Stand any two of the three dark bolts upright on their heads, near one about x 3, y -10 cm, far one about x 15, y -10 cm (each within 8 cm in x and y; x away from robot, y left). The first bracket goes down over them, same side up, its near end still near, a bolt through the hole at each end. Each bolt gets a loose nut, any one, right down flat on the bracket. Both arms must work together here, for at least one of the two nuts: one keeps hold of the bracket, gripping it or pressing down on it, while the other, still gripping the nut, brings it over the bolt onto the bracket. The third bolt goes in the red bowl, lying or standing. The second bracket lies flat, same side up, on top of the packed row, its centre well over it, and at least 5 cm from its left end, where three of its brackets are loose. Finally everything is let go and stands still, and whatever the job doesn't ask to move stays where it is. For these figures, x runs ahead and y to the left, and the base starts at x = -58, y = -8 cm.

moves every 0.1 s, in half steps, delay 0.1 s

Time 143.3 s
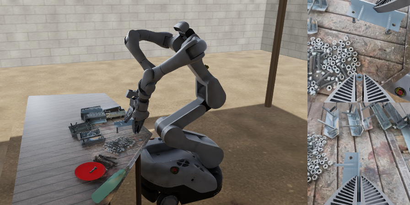C520 R450702697450585483463497593003e456577763 L472702656482596524576498565014e545558617 E500539

R498504499
R498504499
hold
hold
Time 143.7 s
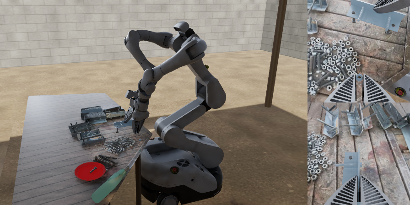C520 R450703697450585483463496593003e456578763 L472702656482596524576498565014e545558617 E500539

hold
hold
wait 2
R500508500
R501514498
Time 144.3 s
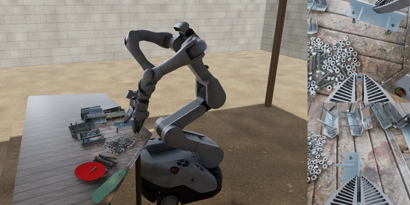C520 R450703697450585483463497593003e456578763 L472702656482596524576498565014e545558617 E500539

R503512499
R500510500
R500512500
R500510500
